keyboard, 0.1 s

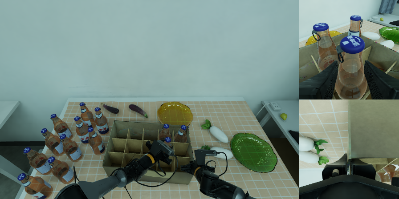R 216 757 323, 3 77 63, -100 0 5, 4. L 92 725 400, 63 36 69, 74 0 -67, 46. Camera 905, 1 71 71, 100 -1 0

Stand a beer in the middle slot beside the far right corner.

R> x4 L> r5 i1 l1 z18
